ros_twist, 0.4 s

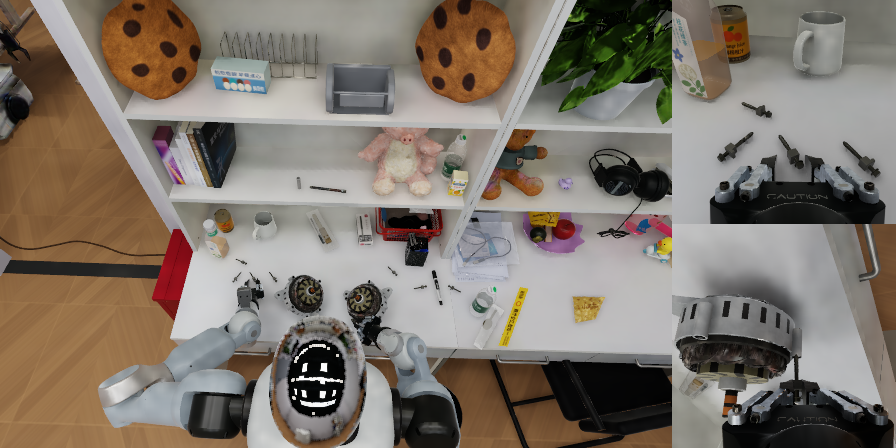R 349 -75 89, 53 46 -71, -84 41 -37, 10. L 515 307 12, 81 15 -57, 18 -98 0, 30. Camera -143 -26 1368, 57 2 -82, 5 -100 1

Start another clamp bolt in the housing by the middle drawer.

right_twist: {linear: {x: 0.001, y: 0.002, z: -0.002}, angular: {x: 0.02, y: -0.01, z: 0.01}}
right_gripper: {position: 0.000}
left_twist: {linear: {x: 0.003, y: 0.002, z: -0.002}, angular: {x: 0.00, y: 0.00, z: 0.00}}
left_gripper: {position: 0.031}
